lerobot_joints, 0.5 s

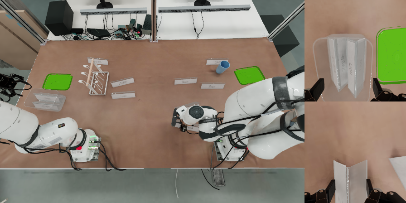R joints 49 7 19 -164 -15 171 7, 104 -199 9, 0 1 -100, 97 -23 0, 60. L joints 21 10 33 -120 -12 118 -22, 325 935 182, -3 -19 -98, 99 -12 0, 89. Camera -53 22 936, 35 1 -94, -1 -100 -1
{"right_j1.pos": 48.7, "right_j2.pos": 7.2, "right_j3.pos": 19.0, "right_j4.pos": -164.1, "right_j5.pos": -15.5, "right_j6.pos": 170.9, "right_j7.pos": 6.8, "right_grip.pos": 68, "left_j1.pos": 21.4, "left_j2.pos": 10.4, "left_j3.pos": 32.6, "left_j4.pos": -119.6, "left_j5.pos": -12.2, "left_j6.pos": 117.7, "left_j7.pos": -21.7, "left_grip.pos": 100}

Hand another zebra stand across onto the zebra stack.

{"right_j1.pos": 48.7, "right_j2.pos": 7.2, "right_j3.pos": 19.0, "right_j4.pos": -164.1, "right_j5.pos": -15.5, "right_j6.pos": 170.9, "right_j7.pos": 6.8, "right_grip.pos": 68, "left_j1.pos": 21.4, "left_j2.pos": 10.3, "left_j3.pos": 32.6, "left_j4.pos": -119.7, "left_j5.pos": -12.1, "left_j6.pos": 117.7, "left_j7.pos": -21.7, "left_grip.pos": 100}
